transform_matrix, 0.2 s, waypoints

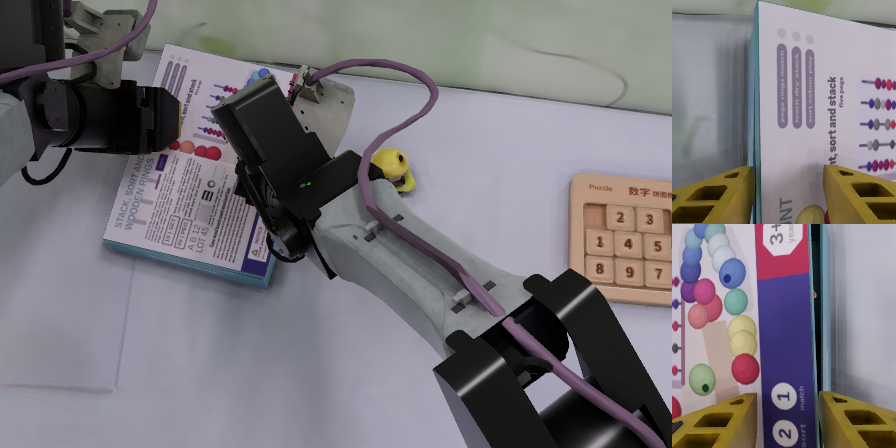R 399 91 46, 52 23 -83, -11 -94 -33, 30. L 433 228 60, 45 -34 -83, -11 -94 33, 35. Camera 56 -2 817, 35 4 -94, 11 -99 0
right matrix: 0.849 -0.109 0.518 0.399 -0.259 -0.939 0.226 0.091 0.461 -0.326 -0.825 0.046; gripper: 0.030
left matrix: 0.887 -0.110 0.449 0.433 0.057 -0.938 -0.341 0.228 0.458 0.328 -0.826 0.060; gripper: 0.035

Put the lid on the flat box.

right matrix: 0.841 -0.107 0.531 0.399 -0.264 -0.937 0.230 0.093 0.473 -0.333 -0.815 0.044
left matrix: 0.907 -0.100 0.409 0.434 0.058 -0.933 -0.356 0.220 0.417 0.347 -0.840 0.049; gripper: 0.034
